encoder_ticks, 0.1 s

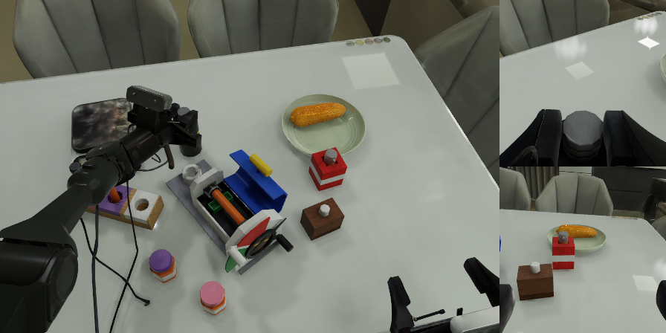R joints -2 -1 2 1 11 -4, 178 -288 173, 99 3 -15, 4 -100 8, 98. L joints -17 135 -102 69 -22 -62, 604 48 120, 75 -56 -34, -59 -80 1, 26. Camera 13 7 743, 57 -9 -82, -16 -99 0
2023,2041,2067,2055,2176,2003,98,1852,3586,888,2836,1794,1344,26

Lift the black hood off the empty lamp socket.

2023,2041,2067,2055,2176,2003,98,1848,3590,889,2840,1778,1343,0
